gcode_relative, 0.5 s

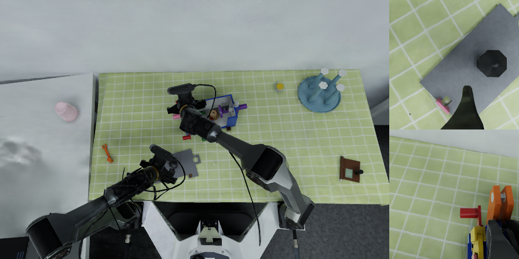R 412 85 156, 66 16 -73, 22 -98 -1, 12. L 160 161 94, 33 -19 -92, -49 -87 0, 53. Camera -4 -1 999, 33 5 -94, 0 -100 -6

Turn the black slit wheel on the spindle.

T1 G91 G1 X1.9 Y-1.3 Z1.9 A-0.7 B3.2 C-0.9 S13.3
T2 G91 G1 X0.0 Y0.0 Z0.0 A0.0 B0.0 C0.0 S54.2
